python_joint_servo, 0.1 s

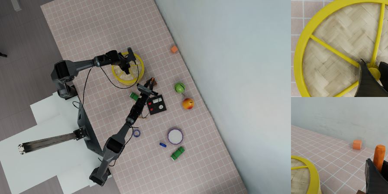R joints 35 141 -103 -7 -28 6, 547 111 136, 77 63 -9, 63 -78 -1, 10. L joints -4 110 -91 1 59 -3, 444 270 117, 26 -1 -96, -2 -100 0, 19. Camera 407 -88 1199, 5 11 -99, 91 -42 0
right.servo_j([0.609, 2.459, -1.797, -0.115, -0.487, 0.103])
right.gripper.move(0.010)
left.servo_j([-0.064, 1.926, -1.584, 0.011, 1.029, -0.052])
left.gripper.move(0.019)

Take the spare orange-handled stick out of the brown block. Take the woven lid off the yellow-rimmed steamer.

right.servo_j([0.609, 2.443, -1.796, -0.110, -0.499, 0.091])
right.gripper.move(0.000)
left.servo_j([-0.063, 1.905, -1.670, 0.007, 1.132, -0.035])
left.gripper.move(0.000)
